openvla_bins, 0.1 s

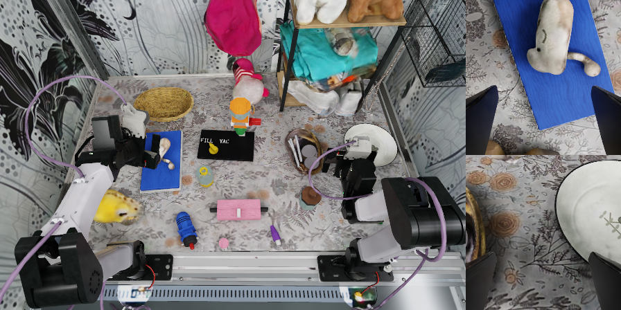R 361 4 914, 14 -70 70, 99 7 -13, 90. L -273 -4 858, 17 -23 96, 97 22 -12, 90. Camera 852, -3 -50 -86

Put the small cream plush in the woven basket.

128 128 128 128 128 128 255 127 127 127 129 128 128 254
